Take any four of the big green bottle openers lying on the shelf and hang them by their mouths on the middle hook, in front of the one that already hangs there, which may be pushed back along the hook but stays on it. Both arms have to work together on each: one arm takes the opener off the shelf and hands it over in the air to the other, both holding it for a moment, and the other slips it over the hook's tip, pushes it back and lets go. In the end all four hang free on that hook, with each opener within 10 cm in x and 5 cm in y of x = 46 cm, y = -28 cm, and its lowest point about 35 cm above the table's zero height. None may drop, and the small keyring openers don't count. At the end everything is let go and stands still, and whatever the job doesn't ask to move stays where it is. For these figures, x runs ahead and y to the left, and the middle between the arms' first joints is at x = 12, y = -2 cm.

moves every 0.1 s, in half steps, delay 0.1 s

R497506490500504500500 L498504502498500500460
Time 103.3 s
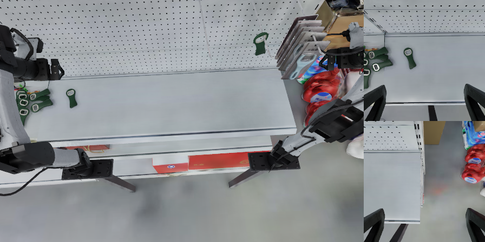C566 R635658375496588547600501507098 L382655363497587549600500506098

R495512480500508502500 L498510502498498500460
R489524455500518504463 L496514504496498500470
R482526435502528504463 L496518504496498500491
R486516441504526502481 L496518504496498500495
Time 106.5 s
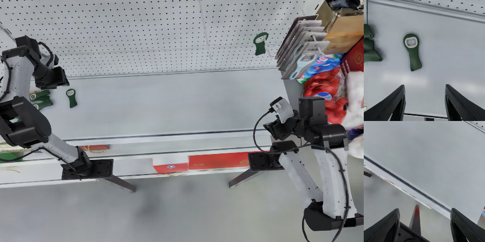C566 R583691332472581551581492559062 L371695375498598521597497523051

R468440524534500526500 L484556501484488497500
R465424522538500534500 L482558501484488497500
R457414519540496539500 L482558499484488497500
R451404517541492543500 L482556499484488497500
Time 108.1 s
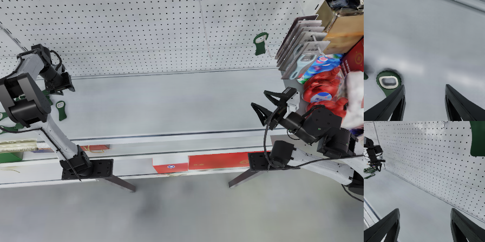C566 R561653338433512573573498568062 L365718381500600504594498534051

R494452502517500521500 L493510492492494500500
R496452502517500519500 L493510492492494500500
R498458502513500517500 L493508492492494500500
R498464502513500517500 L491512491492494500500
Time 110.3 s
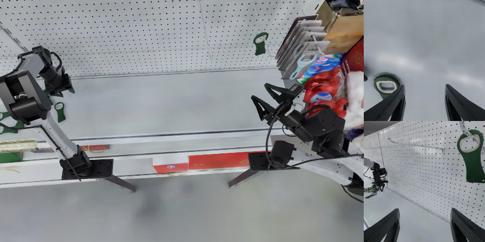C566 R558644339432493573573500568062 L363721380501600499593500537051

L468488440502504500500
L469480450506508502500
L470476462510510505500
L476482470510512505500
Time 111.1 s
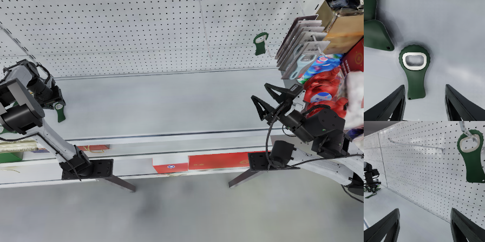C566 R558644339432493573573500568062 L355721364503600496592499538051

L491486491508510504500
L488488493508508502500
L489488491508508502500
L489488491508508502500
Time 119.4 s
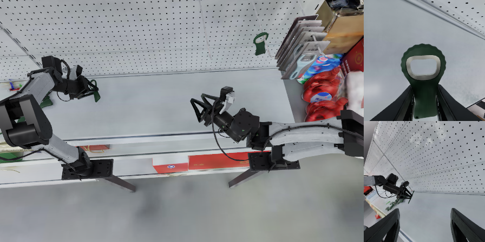C566 R510664344429501571560553560062 L402709378549581533580444520030

R459476509480490537500 L593416520532508462490
R459474509480490537500 L591416514530510462490
R459472511480490537500 L591414512530510462490
R459472511480490537500 L590410508531512460490
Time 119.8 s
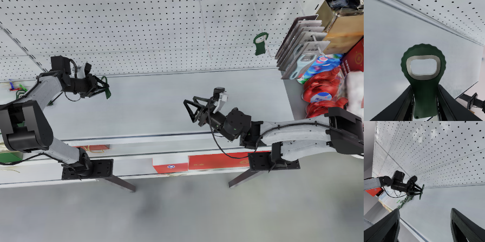C566 R504667344425502566551564557062 L416703378563570535571430512030

R459474511480490537500 L590410502531512460490
R459476511480490537500 L588408499531514460490
R459476511480490537500 L588406495531516460490
R459474513480490537500 L587402493529518460490
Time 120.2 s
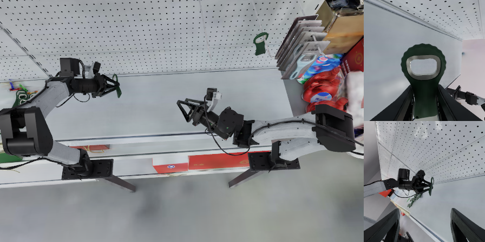C566 R497670344421501562542575552062 L430698377575556535559419504030

R459472513480490537500 L585402489529518460490
R459472513480490537500 L583400483529518460490
R459474513480490535500 L584400477529520458490
R459476511480490535500 L580398475529520460490
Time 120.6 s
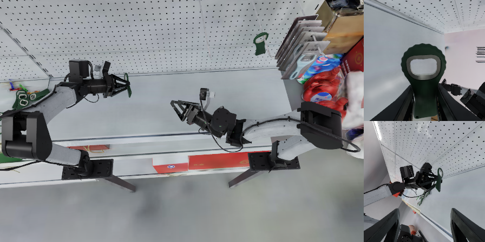C566 R491672344418500557531584545062 L443692374586542530545411497030

R459478513480490535500 L578396473529522460490
R459478513482492535500 L576392467529522460490
R461478514482492533500 L572392464529524460490
R467474514484492531500 L564396462528522462490
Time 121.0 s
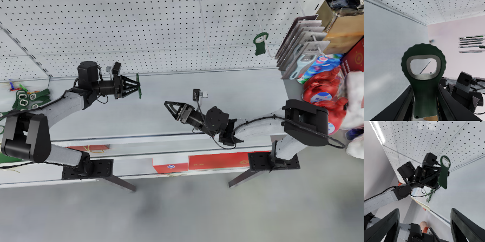C566 R484675344415498552520591537062 L456687369594527522530405491030

R473470514486494529500 L552402465528520464490
R479470517488496527500 L542414469526518470490
R481472515491498523500 L532426474524516473490
R485474515493498522500 L525434478521512477490
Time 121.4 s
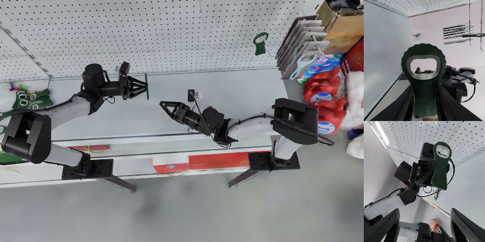C566 R480676344413495548512595530062 L465679364598513514516402485030

R489474515495500520500 L517442479521510481490
R491474517497500518500 L513446479519508483490
R491476517497502516500 L511448483519508485490
R491476517497502516500 L511452483519508485490
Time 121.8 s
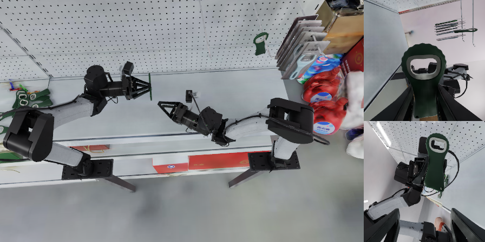C566 R478676343412494547507596527062 L468676362599507510509402483030

R491478517497502516500 L511454483519508487490
R491480517497500516500 L511454481519508485490
R493478518497502514500 L507456482519506487490
R495476518499502512500 L501460486517504489490
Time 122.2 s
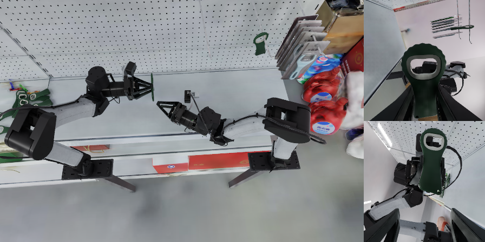C566 R477677343411493546505597525062 L471675360600504508506402482030

R497474518499504512500 L497460490517504491490
R499476518501504512500 L497462492517502491490
R499478518501504510500 L497462492517502491490
R499478518501504510500 L497464492516502493490
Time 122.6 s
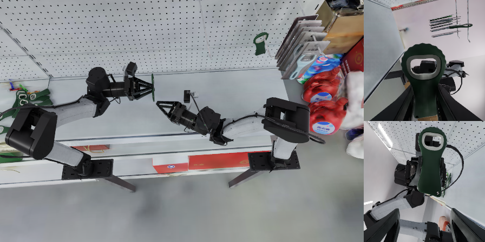C566 R476676344411492546504597525062 L471674360600503507504402482030

R499480514501504508500 L497468492514502493490
R500486508502502506500 L496472494512502495490
R500494504 L496476496510500497490
L498484498506500498490
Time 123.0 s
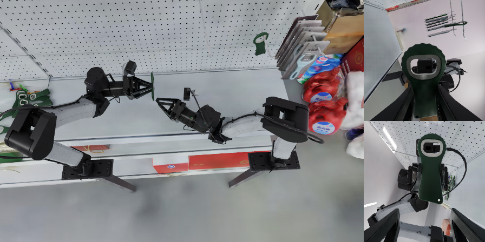C566 R476673345412488547500597525062 L471672359600500506501403477030

L498494500
hold
hold
hold
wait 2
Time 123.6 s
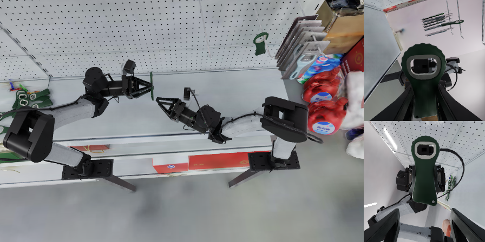C566 R476673346413488547500597525062 L471670358600499505501403475030

R492498507498498500494
R483496515496498500494
R477496519494496500500
R479506513494496498500
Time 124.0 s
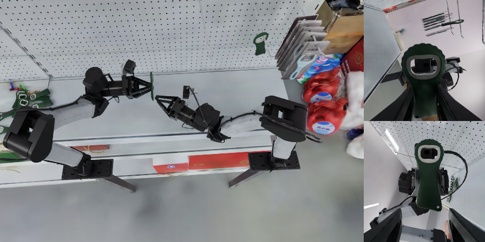C566 R475671347413485547498597525056 L471670358600499505501403474030

R480516505494494494493
R480520503497496492493
R480518503497496492500
R480514505498496494500
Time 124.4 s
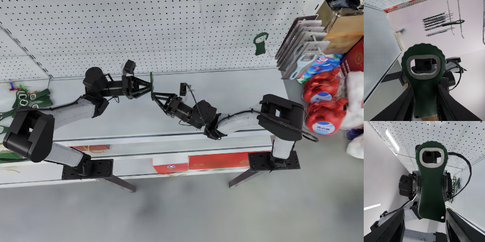C566 R472670350413486547497597524050 L471670359600500506501403475030

R478512503498496494500
R478512499498496494500 L504498498
R482512493498494494500 L506498496
R486512493498494494500 L508498495
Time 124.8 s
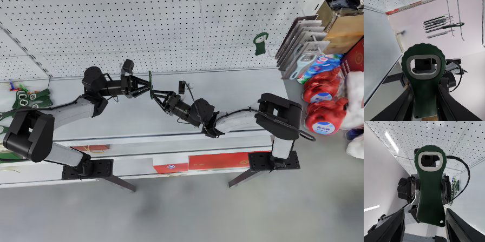C566 R471671352414486548497597524050 L470670360600500507502403475030

R486512493498494494500 L508498493
R487512489498494494500 L508498493
R485510489498494496460 L508498493
R487510491498494496460 L508498493
R489500487500492500466 L506500492
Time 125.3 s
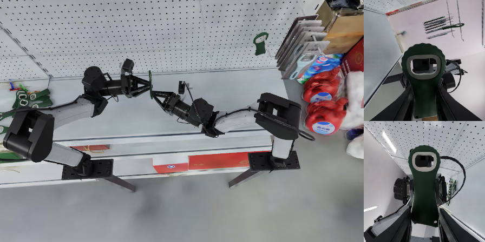C566 R471671353414487549498597524023 L470670360600500508502403475030

R489516485498492494488 L507494490
R489522485497492492500 L507494490
R489524485497492490500 L504494492
R489524485497492490500 L504494492
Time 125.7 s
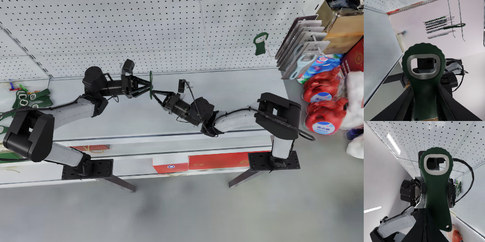C566 R471669353414484549496597524000 L470671360600500508502403476030

R489524485499492490500 L504496492
R489524485499492490500 L504496492
R489524485499492490500 L504494492
R489524485499492490500 L504494492
R489524485499492490500 L504496492
R489524485499492490500 L504496492
R489524485499492490500 L504496492
R489524485499494490500 L504494492
R489524485499494490500 L504494492
R489524485499492490500 L504494492
R489524487499492490500 L504496492
R489524487499494490500 L504496492
R489524485499494490500 L504496492
R489524487499494490500 L504494492
R501526480499494490500 L504496492
R512528475499494490500 L504496492
R514528473499494490500 L504494492
R520528471499494490540 L502494494
R520516469499494492540 L498496502
R522506469500494496540 L494496506
